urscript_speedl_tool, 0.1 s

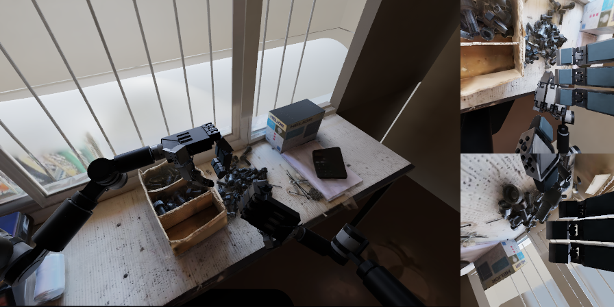R 94 684 439, 10 51 86, 39 77 -50, 12, tips -113 -69 128, -102 -102 122, -64 -102 118, -43 -121 112. L -41 499 398, 25 90 -34, 53 17 83, 36, tips -112 67 130, -103 106 130, -80 126 130, -57 145 123. Base. Camera 779, 0 71 71, 100 0 0

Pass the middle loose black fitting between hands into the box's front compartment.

speedl(in_tool([0.018, -0.005, -0.037, 0.35, 0.01, -0.51]), a=5) # right
rq_move(232) # right
set_thumb([0.000, 0.000, 0.000]) # right
set_index([0.000, 0.000, 0.000]) # right
set_middle([0.000, 0.000, 0.000]) # right
set_ring([0.000, 0.000, 0.000]) # right
speedl(in_tool([-0.023, 0.040, -0.012, -0.01, -0.22, -0.20]), a=5) # left
rq_move(178) # left
set_thumb([0.000, 0.000, 0.000]) # left
set_index([0.000, 0.000, 0.000]) # left
set_middle([0.000, 0.000, 0.000]) # left
set_ring([0.000, 0.000, 0.000]) # left
set_base([0.000, 0.000, 0.00])
